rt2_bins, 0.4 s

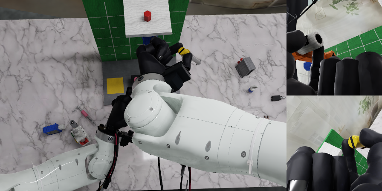R 469 -122 473, 40 -85 -33, -83 -49 27, 16, tips -12 -143 194, 0 -157 183, -30 -137 94, -13 -136 82, 2 -128 80. L 404 -44 261, 0 -95 32, 100 1 3, 21, tips -29 151 184, -20 170 179, -29 139 86, -18 136 76, 1 130 70. Camera 165 -24 1124, 29 0 -96, -2 -100 0

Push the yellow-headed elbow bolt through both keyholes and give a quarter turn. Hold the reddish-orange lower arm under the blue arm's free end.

0 135 147 139 168 119 86 255 128 128 128 128 128 128 128 128 128 128 128 128 128 128 128 128 128 128 128 128 128 255 128 128 128 128 128 128 128 128 128 128 128 128 128 128 128
